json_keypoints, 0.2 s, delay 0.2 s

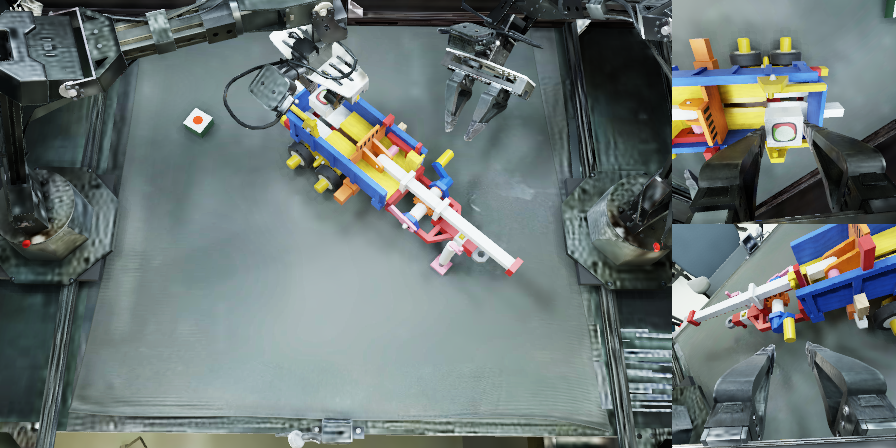R 130 -187 121, -78 43 -46, 61 68 -40, 29. L 160 24 165, -2 1 -100, 66 75 -1, 36. Camera -362 5 993, 35 0 -93, 1 -100 0
{"right": {"points": [223.4, -238.5, 175.6, 115.0, -203.4, 130.7, 144.9, -170.1, 111.0]}, "left": {"points": [162.0, 23.3, 284.8, 178.3, 45.4, 164.7, 141.2, 3.4, 165.0]}}

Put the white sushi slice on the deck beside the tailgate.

{"right": {"points": [223.6, -238.5, 175.6, 114.8, -203.6, 131.0, 145.4, -169.7, 110.9]}, "left": {"points": [162.8, 21.2, 271.1, 168.9, 29.8, 151.1, 155.8, 14.7, 151.0]}}
